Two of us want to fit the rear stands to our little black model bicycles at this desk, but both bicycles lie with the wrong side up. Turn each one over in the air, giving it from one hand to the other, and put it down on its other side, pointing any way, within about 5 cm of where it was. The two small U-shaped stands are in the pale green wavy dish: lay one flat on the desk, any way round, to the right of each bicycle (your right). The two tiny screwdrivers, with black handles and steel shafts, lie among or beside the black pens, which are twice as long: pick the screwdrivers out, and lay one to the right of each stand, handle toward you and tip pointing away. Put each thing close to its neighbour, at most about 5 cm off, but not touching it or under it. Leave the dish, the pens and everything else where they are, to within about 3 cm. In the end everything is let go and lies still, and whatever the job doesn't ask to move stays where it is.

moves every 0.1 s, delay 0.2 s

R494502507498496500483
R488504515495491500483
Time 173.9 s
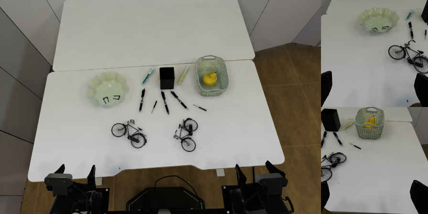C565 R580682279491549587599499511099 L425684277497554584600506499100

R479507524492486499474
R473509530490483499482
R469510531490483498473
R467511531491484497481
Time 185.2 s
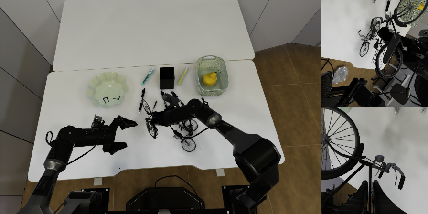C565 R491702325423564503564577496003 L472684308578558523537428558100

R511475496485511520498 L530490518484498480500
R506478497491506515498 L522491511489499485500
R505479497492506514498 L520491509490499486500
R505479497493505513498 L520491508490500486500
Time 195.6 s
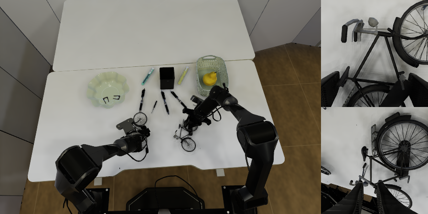C565 R529725328448580469585545473014 L466736321488591540588490547081

L499503498
L499503499
hold
hold
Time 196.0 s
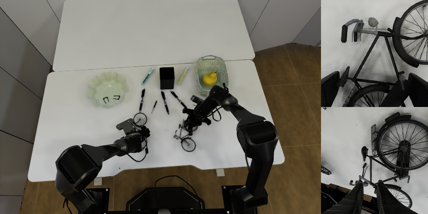C565 R529725328448580469585545473014 L466737321489591540588490547081

hold
hold
R493510495 L500500500500500501520
R487521491500499500500 L500500500500500501520
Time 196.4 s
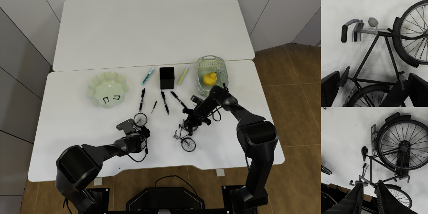C565 R529725328448580469585545473014 L466737321489591540588490546081

R484526490 L500493497500500500516
R484527495503502500500 L501486494
R488522505506504500500 L501476493
R492518513508505499500 L501472493
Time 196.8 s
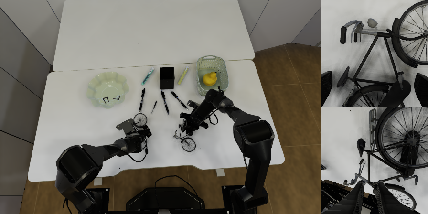C565 R525730321450577461586544475014 L466736321489591540588490546099

R495515516509506499500 L501472494
R497513516509506499500 L502474496
R497512516508505499500 L503477497
R498512515508505499500 L503481498
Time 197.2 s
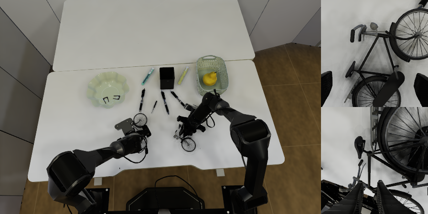C565 R524732320449577461586544475014 L466729319488591540588491547099

R498512515508505499500 L503483499
R498511516508505499500 L503484499
R498511516508505499500 L504485498
R498511516508505499500 L504487498
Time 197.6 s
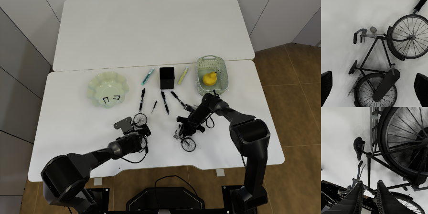C565 R523733320449577461586544475014 L466725318488591540588491547099

R497512516509506499500 L503490499
R496513515509506499500 L503492500
R497513515508505498500 L503493500
R498511516508505498500 L503493500
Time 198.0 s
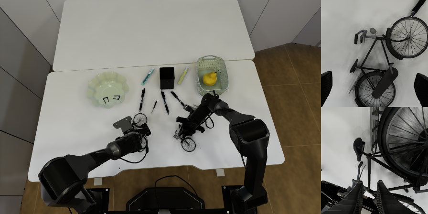C565 R523734320449577461586544475014 L466723318488591540588492547099

R499510516508505499500 L503493500
R500509517508505499500 L503493500
R500510517508505499500 L503495500
R500509517508506499500 L502497499
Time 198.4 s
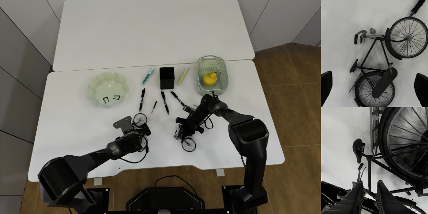C565 R522734319449577461586544475014 L466722318488591540588491547099

R500508516508505498500
R500507513506504498500
R500505509505503499500
R500503506503502499500
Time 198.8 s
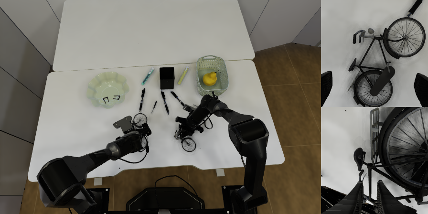C565 R522736322449579467586545475014 L467722318488591540588491547099

R500501503
hold
hold
hold
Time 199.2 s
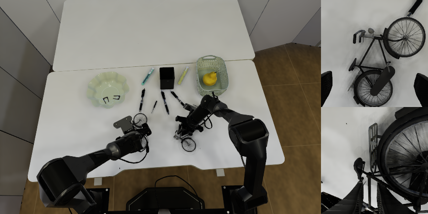C565 R522737323449580469586545474014 L467722318488591540588491547099

R500499500500500500485
R500499500500500500485
hold
hold
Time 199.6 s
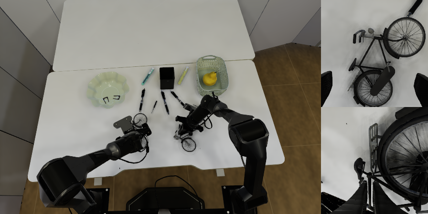C565 R522737323449580469586545474003 L467722318488591540588491547099

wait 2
R500491500
R500484500
R500469500
R500458500
R500458500
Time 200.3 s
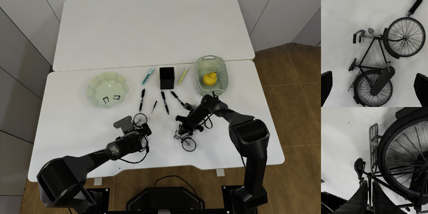C565 R522734323449580469585545473003 L467722318488591540588491547099

R499466498506493502498
R499475495511487503498
R498479494515482503498
R498480492516479503498
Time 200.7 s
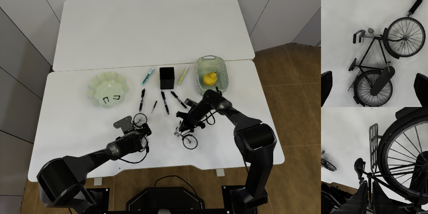C565 R522722324449581471586547479003 L467722318488591540588491547099

R499482492517479503498
R500482492517479504498
R500482492517479504498
R499482494518480504498
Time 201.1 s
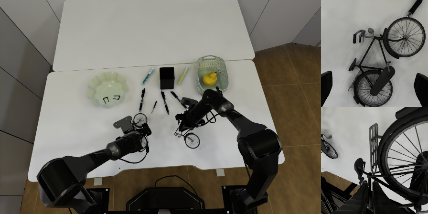C565 R521716321451583474585552506003 L467722318488591540588491547099

R498482494519480503498
R498483495519480503498
R498482495519480503498 L504494498498499496500
R498482495518480504498 L508488496496498491500
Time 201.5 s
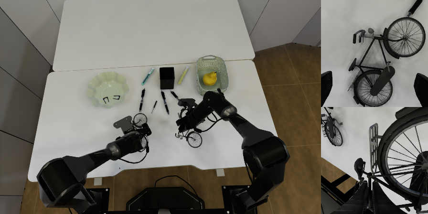C565 R520711319452585479578552534003 L467722318488591540588491547099

R498482495519480504498 L513479493493496485500
R498482495519480503498 L516474491491495481500
R498482495519480503498 L517472489490495479500
R498482496519480503498 L518471488489495479500
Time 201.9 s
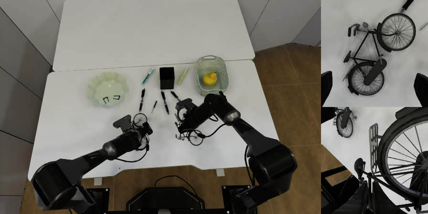C565 R520705316452586484566547558003 L471716316500594535585481550099

R498482496519480503498 L517471488489495479500
R498482496519481503498 L518471489489496478500
R498481495519481503498 L518470489490496478500
R498481495520481504498 L518470490490496478500
